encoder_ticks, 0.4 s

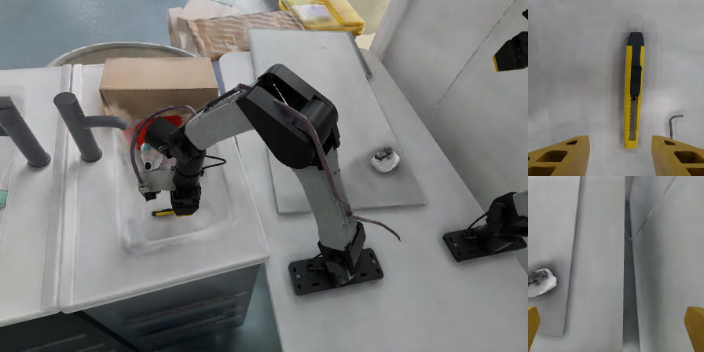R joints -13 77 98 -84 -6 -12, 275 -240 310, 45 1 -89, 1 -100 -1, 94. L joints 47 121 73 -35 -11 -45, 247 505 -29, -6 23 -97, 100 5 -5, 40. Camera -171 467 663, 55 -22 -81, -22 -97 11
1902,2928,3163,1087,1977,1917,94,2581,3430,2878,1655,1921,1535,40

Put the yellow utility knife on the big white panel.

1902,2928,3163,1087,1977,1917,94,2598,3472,2868,1751,1934,1568,40
